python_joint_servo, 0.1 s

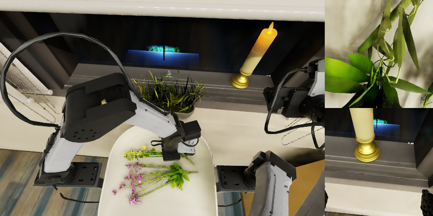R joints -42 28 45 -58 -35 -27, 190 -349 240, 84 1 -54, 1 -100 -1, 94. L joints -72 130 73 -33 4 12, 101 -43 -89, -9 -1 -100, -99 -11 9, 16. Camera -79 -23 573, 54 2 -84, 2 -100 -1
right.servo_j([-0.736, 0.492, 0.782, -1.006, -0.615, -0.465])
right.gripper.move(0.094)
left.servo_j([-1.253, 2.274, 1.266, -0.576, 0.078, 0.204])
left.gripper.move(0.016)

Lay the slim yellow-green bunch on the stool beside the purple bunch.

left.servo_j([-1.251, 2.263, 1.265, -0.581, 0.078, 0.205])
left.gripper.move(0.012)
